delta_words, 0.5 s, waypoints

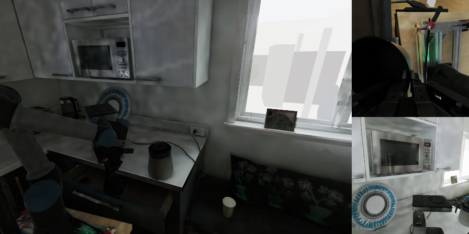R -348 599 739, -18 87 -47, -32 -50 -80, 5. Camera 868, 0 35 94, 100 1 0

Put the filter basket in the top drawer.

R right 26 down 94 away 66 tipaway 8 tipright 3 close 5
